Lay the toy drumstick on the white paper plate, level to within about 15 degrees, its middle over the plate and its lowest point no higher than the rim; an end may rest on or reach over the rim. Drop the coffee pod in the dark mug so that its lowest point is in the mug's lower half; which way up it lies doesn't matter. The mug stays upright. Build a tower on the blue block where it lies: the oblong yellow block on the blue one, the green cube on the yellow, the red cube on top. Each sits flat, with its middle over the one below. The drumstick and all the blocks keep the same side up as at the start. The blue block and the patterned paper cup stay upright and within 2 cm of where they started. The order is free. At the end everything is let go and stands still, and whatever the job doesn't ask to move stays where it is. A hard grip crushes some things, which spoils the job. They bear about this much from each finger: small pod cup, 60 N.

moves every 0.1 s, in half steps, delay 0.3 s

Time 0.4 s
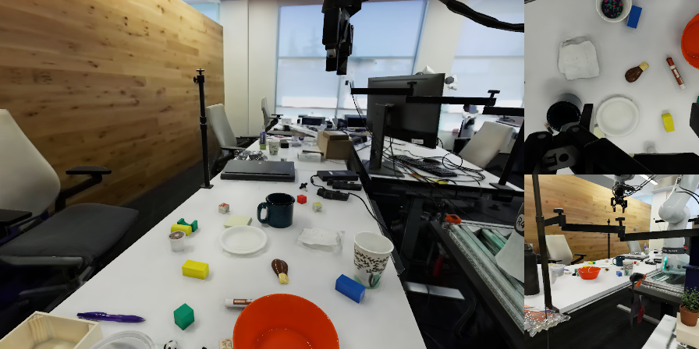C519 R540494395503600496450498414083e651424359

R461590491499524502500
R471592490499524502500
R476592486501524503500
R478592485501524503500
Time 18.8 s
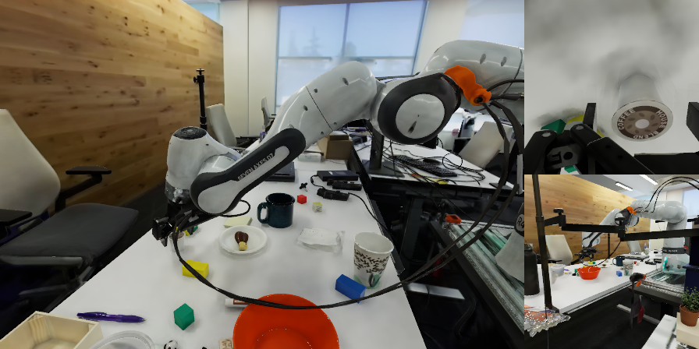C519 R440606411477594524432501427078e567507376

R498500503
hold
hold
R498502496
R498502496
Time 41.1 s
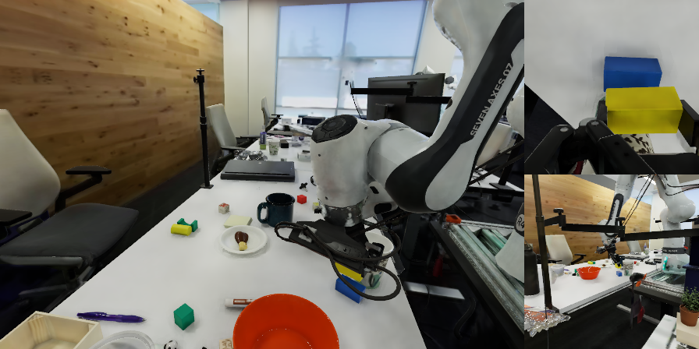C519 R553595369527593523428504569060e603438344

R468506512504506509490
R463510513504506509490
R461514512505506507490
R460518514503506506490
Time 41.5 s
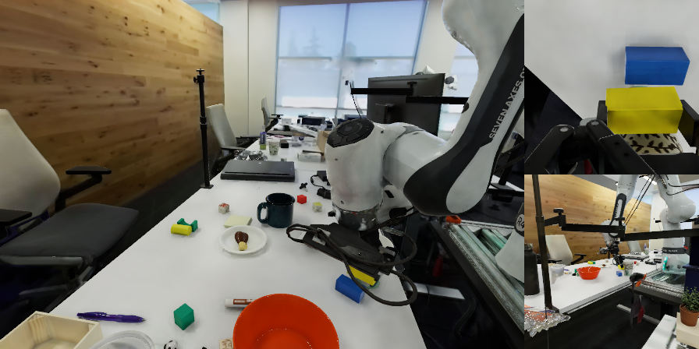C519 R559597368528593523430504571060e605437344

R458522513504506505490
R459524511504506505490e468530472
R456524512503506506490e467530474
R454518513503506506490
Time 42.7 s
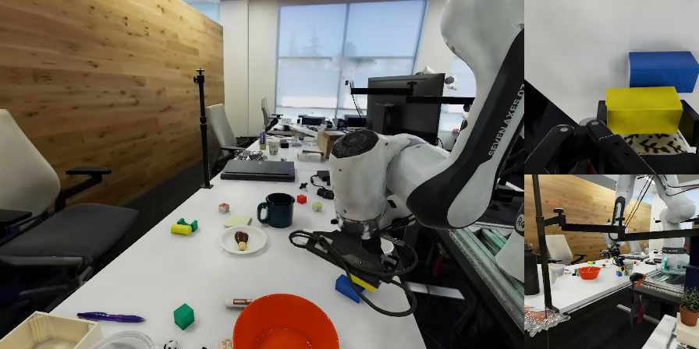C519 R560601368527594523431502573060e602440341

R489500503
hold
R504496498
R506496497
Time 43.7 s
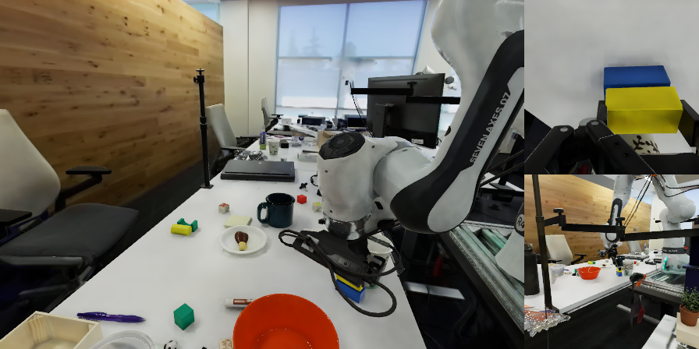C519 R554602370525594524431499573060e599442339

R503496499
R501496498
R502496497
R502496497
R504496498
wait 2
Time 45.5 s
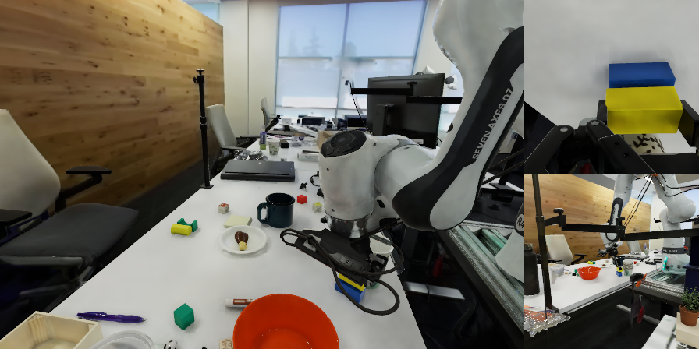C519 R555601369526594523431501573064e600442340

R490454501
R468436495498498503500
R450422490
R431434483496496502477
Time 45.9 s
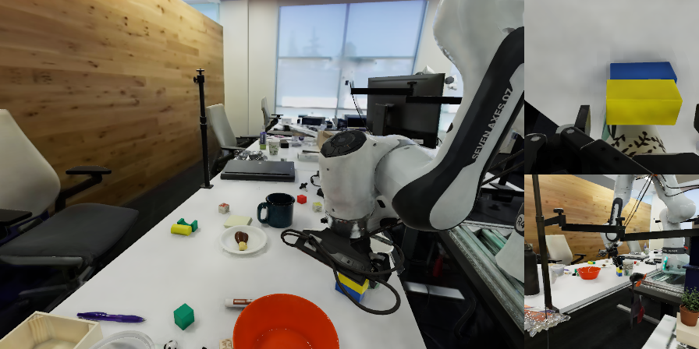C519 R555601369526594523431501573088e601441340

R418450483498496503477
R409468485498494503480
R408484487498496503491
R406496483497496501500
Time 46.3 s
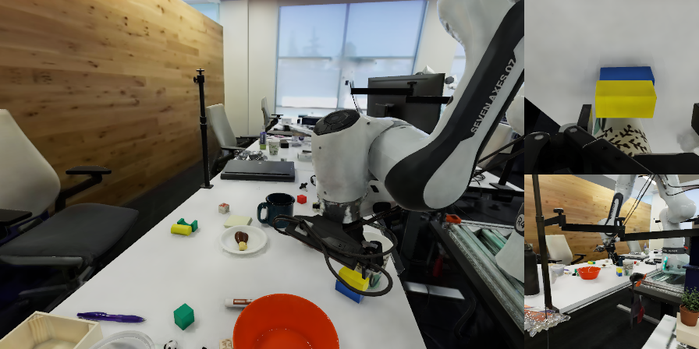C519 R548593367522595521431501572080e604438343

R405504485497496501500
R402512485497496501500
R401514484498496499500
R401516484498496499500
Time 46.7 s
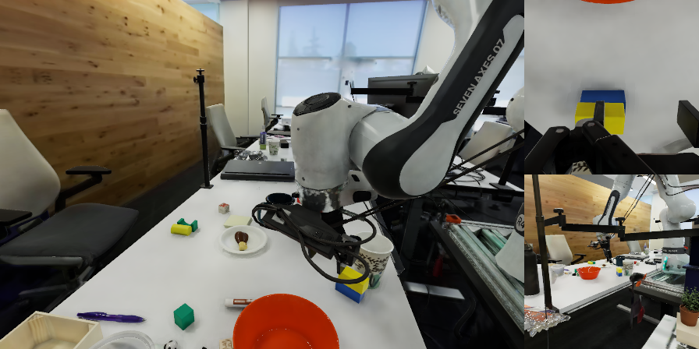C519 R535589364518597519429499570065e603439343

R399514483497496498500
R397516482496496500500
R397516482
R400516482496498500500
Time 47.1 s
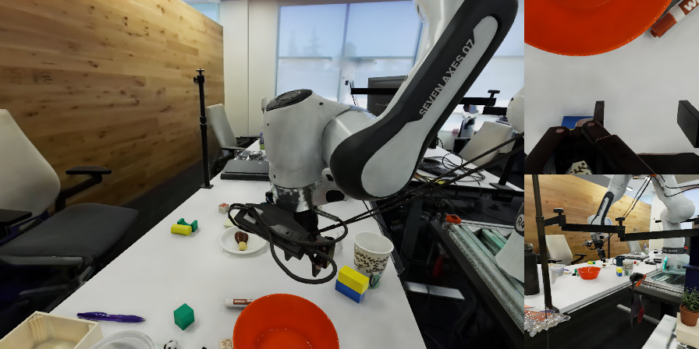C519 R522588361515597517427499568065e598443341

R399516479496496500500
R399518479496496500500
R399518479496496500500
R399520479496496500500
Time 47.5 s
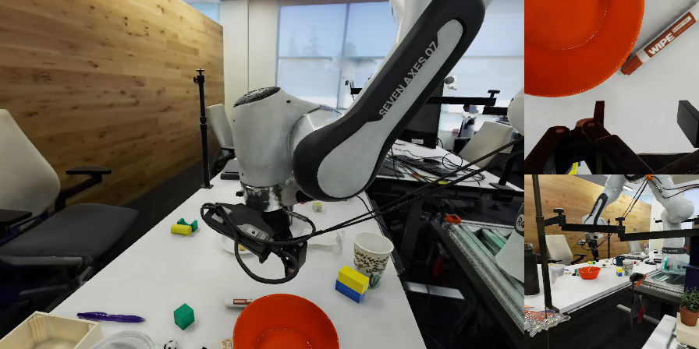C519 R508588358512598515426499567065e592449340

R399520479494496499500
R397520478494496499500
R397522478494498499500
R397526478493498500500
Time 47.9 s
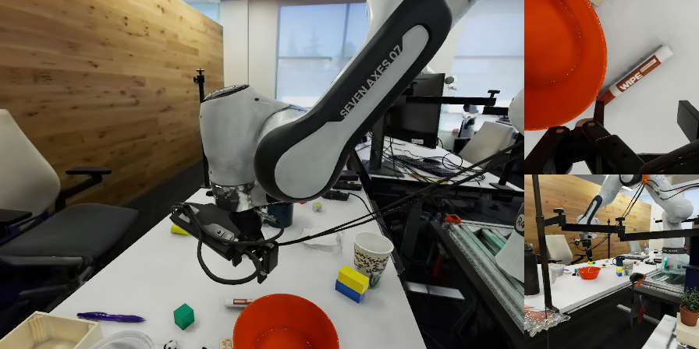C519 R494588355509599512424498565065e586455340

R398532476493496500500
R427532483
R436542484
R443548486497498498500
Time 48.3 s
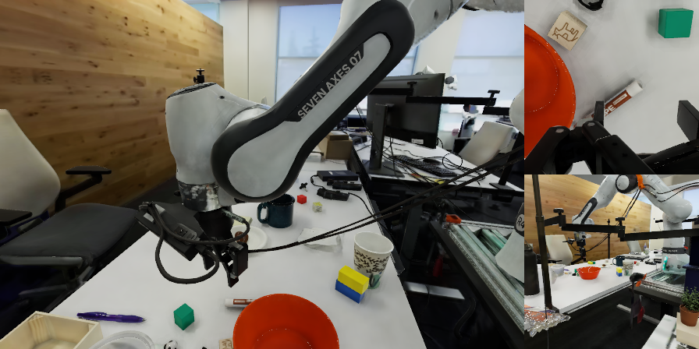C519 R481588352506599509423499564065e580463341

R446550485
R460544489
R467542490495500497500
R473540491
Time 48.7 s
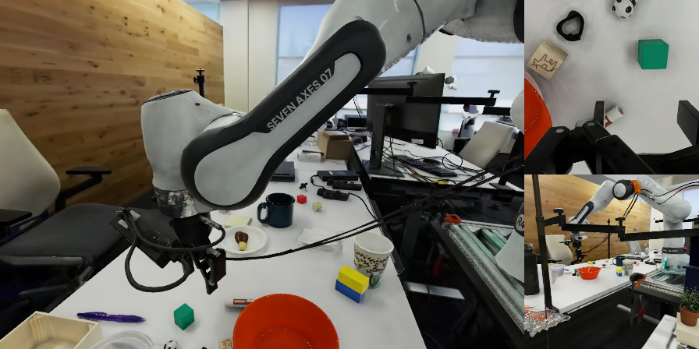C519 R471591350504600508422498562065e576471342

R475538491
R479536493
R482536492
R484536491498500496500
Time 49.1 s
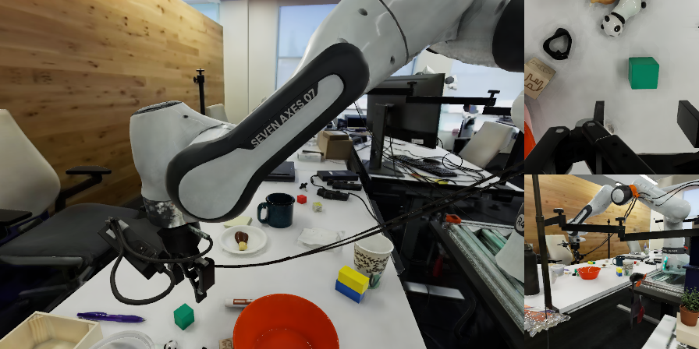C519 R467595349503600507421498562065e573477342

R484534491
R486534492
R491528492
R494524494
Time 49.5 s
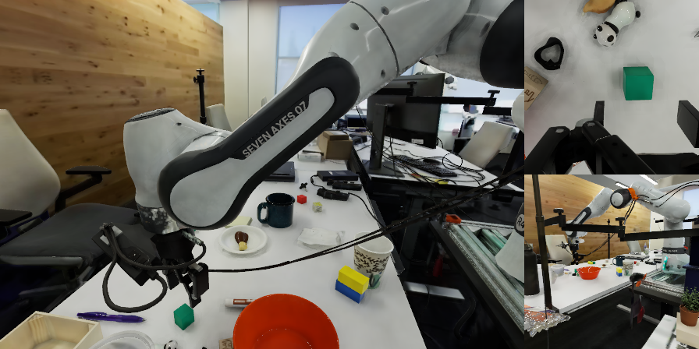C519 R464597349503600507421498561065e571481343

R498520496
R500518496
R502518497
R503518495
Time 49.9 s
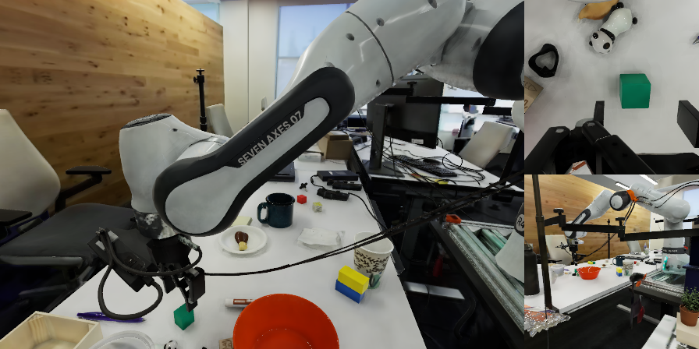C519 R463599348503600507421498561065e570484343

R502516497
R499512497
R498506499
hold
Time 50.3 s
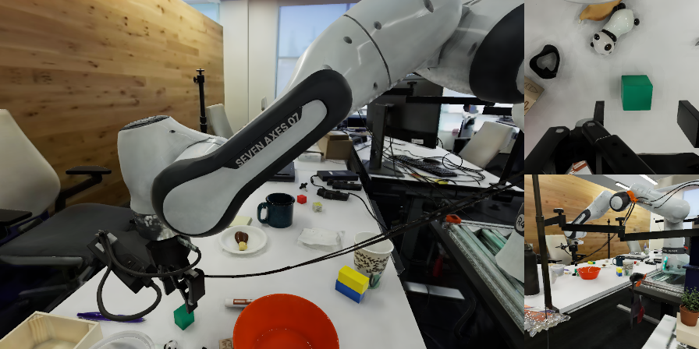C519 R463600348504600506421500561065e570485344

hold
hold
hold
hold
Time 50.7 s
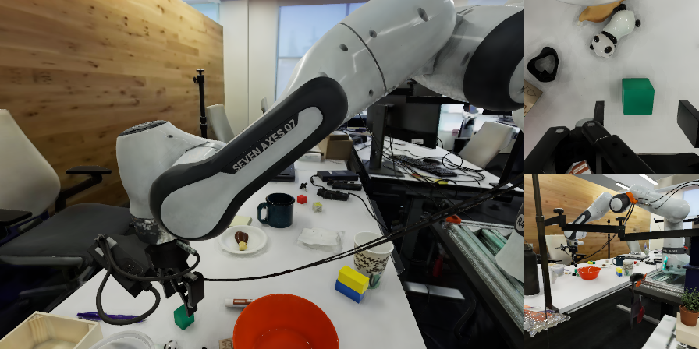C519 R463601348505600505421501561065e569487344

hold
hold
hold
hold
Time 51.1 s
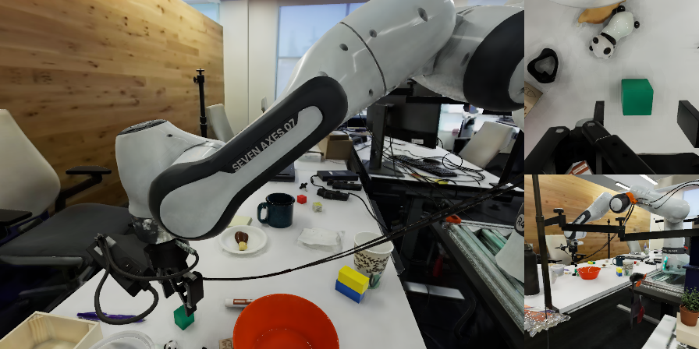C519 R462601348505600505421501561065e569487344

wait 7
R502516501500498500500
R502528501
R499538502
R496534502
R492534502
R485530503
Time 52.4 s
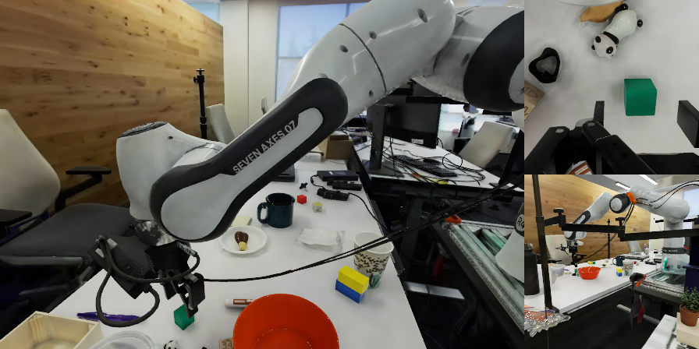C519 R463602348506600505421501562065e569487344

R481528501499498506500
R478530501499498506500
R477530500498498508500
R474530501498498508500
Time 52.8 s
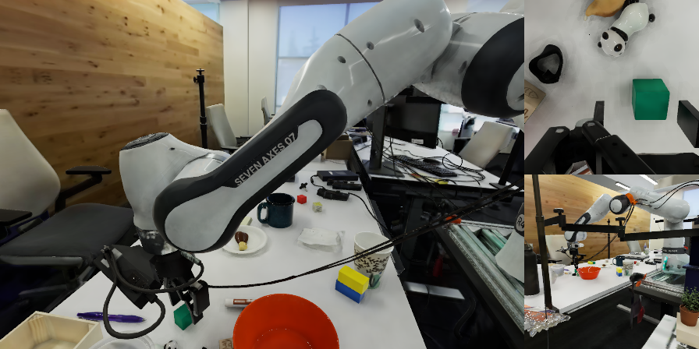C519 R465606348508600506421503562065e569489344

R474526501498498508500
R474520501498498508500
R474516501498498508500
R474512501498498508500
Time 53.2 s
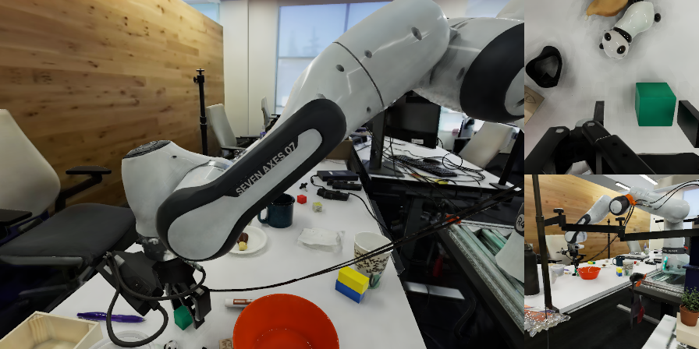C519 R466609348508600506421503561065e568490344

R474510501498498508500
R474510501498498508500
R478510501
R486508501
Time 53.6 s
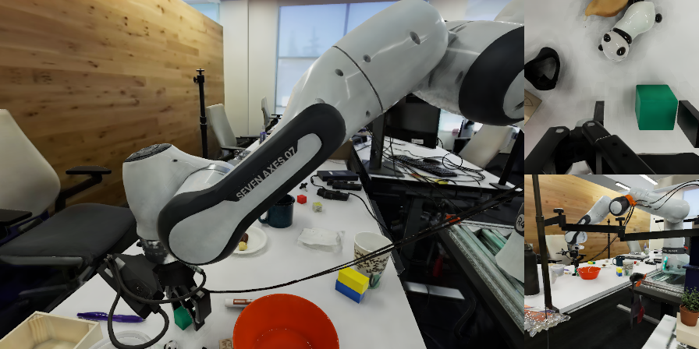C519 R465610348507600506421502561065e568491344

R491506499
hold
hold
hold
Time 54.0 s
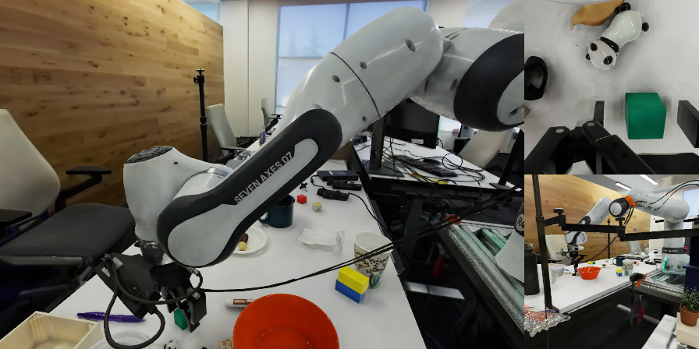C519 R463611348504600505421500562065e568493345

R503496499
R504498500
R504498500
R504498500
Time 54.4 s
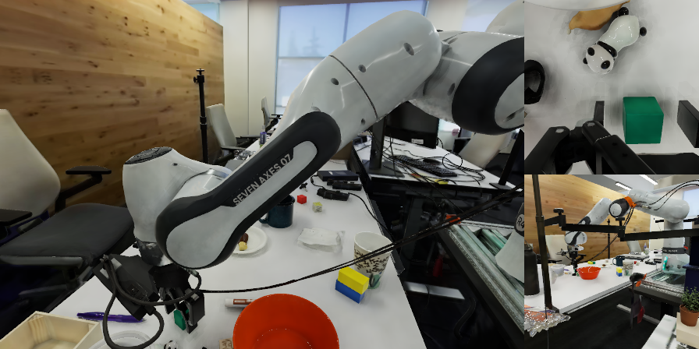C519 R462612348504600505421500561065e568494345

R504498500
R504498500
R504498500
R504498500
R504498500
R504498500
R504498500
R504498500
R504498500
R504498500
R503496502
R502496501
R502496501
R502496501
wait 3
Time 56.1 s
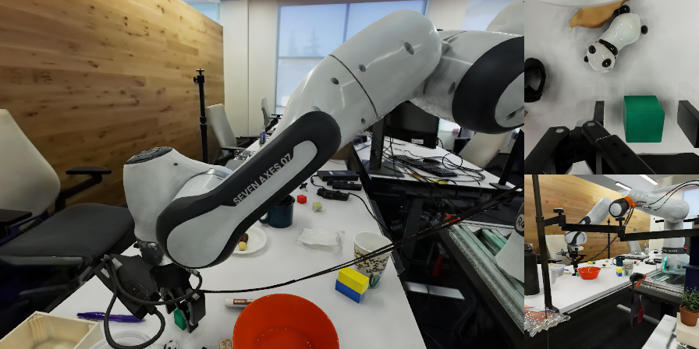C519 R462612348504600505421500561065e568494345

hold
hold
R499502497501500498460
R498502499501500498460
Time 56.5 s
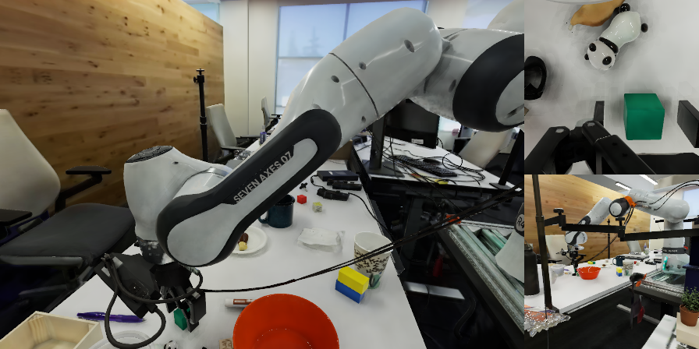C519 R463611348504600505421500561065e568493345

R498500499501500498460
R498500499501500498460
R500500500501500498460
R500502500501500498470
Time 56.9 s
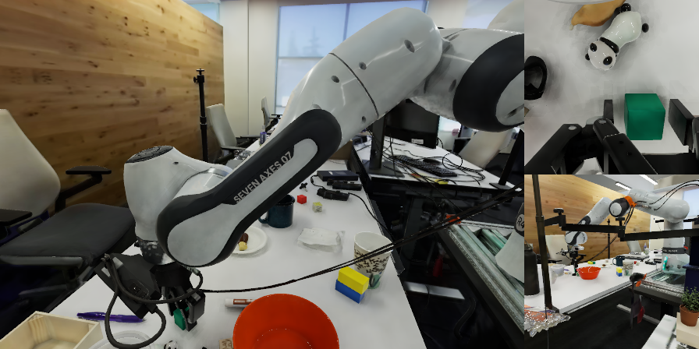C519 R463611348504600505421500561046e568493345

R499478502501500498471
R497456501500500500471
R509422505502502501471
R523394508
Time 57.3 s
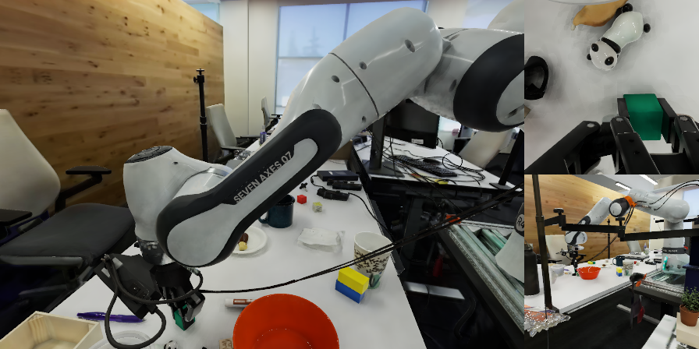C519 R463611348505600505420501561029e568493345

R551392515503504499490
R576400521502506497490
R597424524502506497490
R610446526502506497490
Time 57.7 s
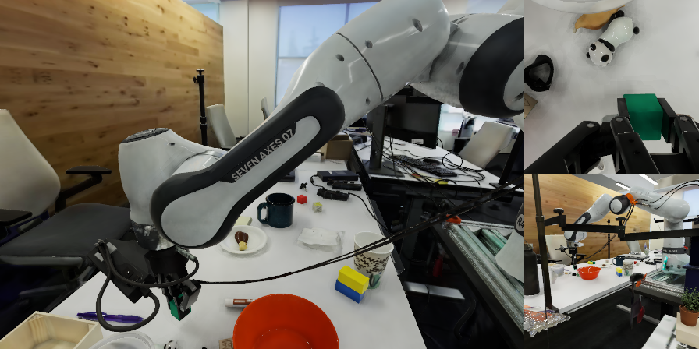C519 R462602347503600504421500561029e569487345

R615466529
R615478529503504502490
R615486529
R613488528502502504490
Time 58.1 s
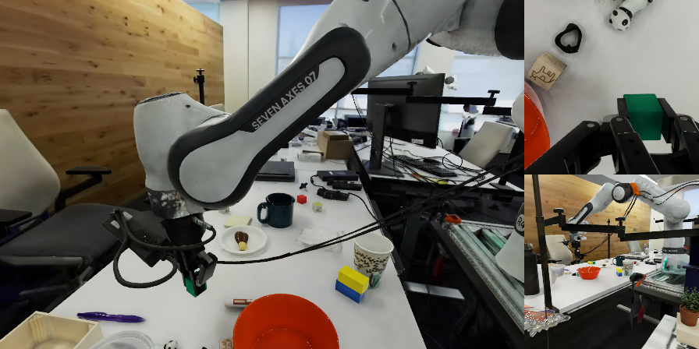C519 R471591349506600504423502564029e575472343

R612488530502502504490
R609486531503502506490
R605486530503502506490
R606484529503502506490
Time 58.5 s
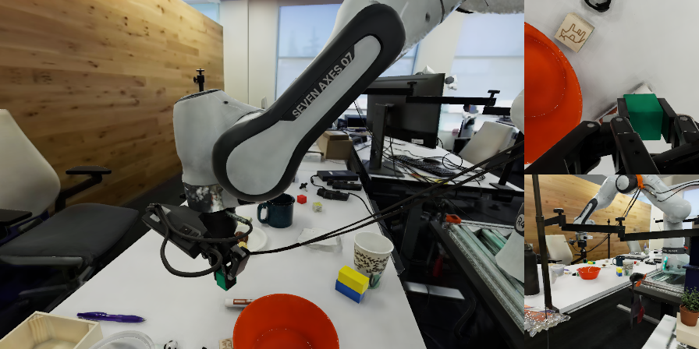C519 R486590352508600504425503566029e581460343

R604484528503502506490
R601484528503502506490
R600484527503502506490
R600484527503502506490
